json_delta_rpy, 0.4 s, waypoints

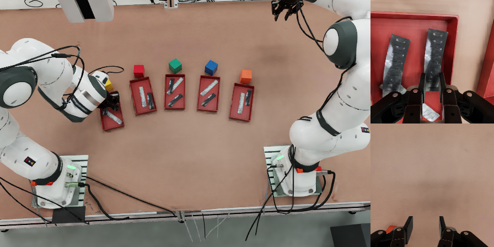R 621 -515 249, 0 0 -100, -1 -100 0, 44. L 323 295 21, 7 -26 -96, 23 -93 27, 21. Camera -308 -25 1214, 40 -2 -92, -5 -100 0

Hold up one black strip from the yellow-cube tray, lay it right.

{"right": {"position": {"x": -0.1, "y": 0.0, "z": 0.2}, "rotation": {"roll": -0.1, "pitch": 0.0, "yaw": 0.0}}, "left": {"position": {"x": -1.2, "y": 2.1, "z": 3.2}, "rotation": {"roll": 0.0, "pitch": 0.0, "yaw": 0.5}, "grip": 0.41}}
